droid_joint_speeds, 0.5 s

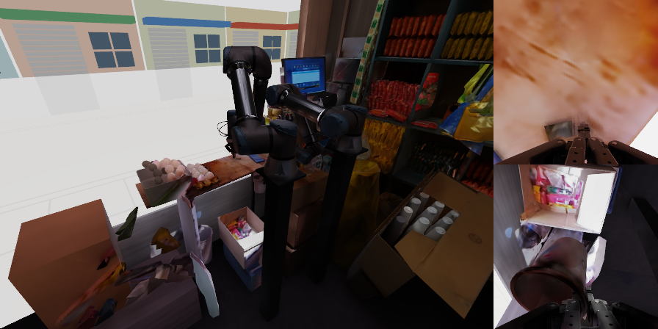R joints 95 -10 134 -224 -51 -89, 303 87 -65, 8 65 -76, -98 -8 -16, 10. L joints 68 -40 108 -157 -90 29, 582 144 17, 0 0 -100, 77 64 0, 1. Camera -638 843 717, 73 -48 -48, -55 -83 0

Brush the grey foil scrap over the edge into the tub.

[0.00, 0.00, 0.00, 0.00, 0.00, 0.00, 1.00, -0.05, -0.02, 0.06, -0.04, 0.00, 0.18, 1.00]
